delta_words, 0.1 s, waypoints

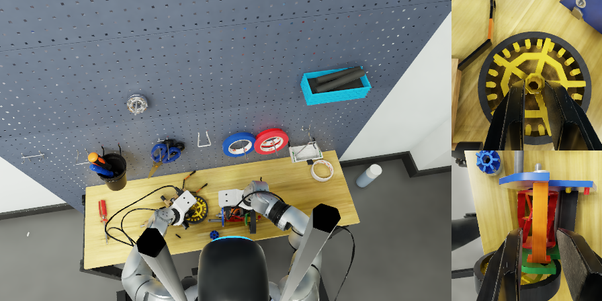R 45 1031 283, -34 94 -6, -5 4 100, 28. L -108 1088 298, 47 77 42, 67 -1 -74, 16. Camera 1128, 1 90 43, 100 -1 0

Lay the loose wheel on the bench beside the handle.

R left 1 down 13 away 1 tipaway 0 open 1 L left 1 up 2 near 1 tipaway 0 open 13
